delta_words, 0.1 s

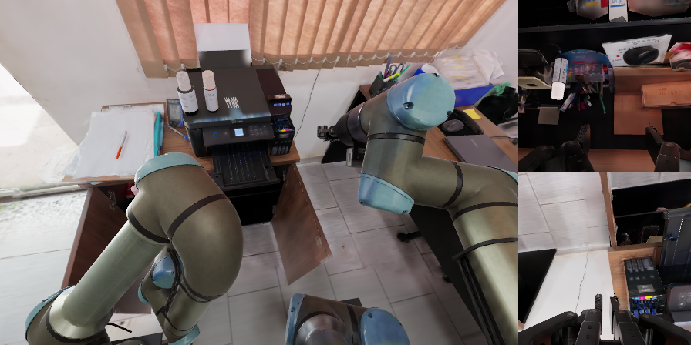R 230 423 415, -2 82 57, -100 0 -3, 10. L -232 745 361, -14 42 90, -99 0 -16, 61. Camera 988, 6 83 56, 100 -7 0

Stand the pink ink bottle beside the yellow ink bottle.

R right 0 close 1 L left 34 down 59 near 3 ccw 7 open 1
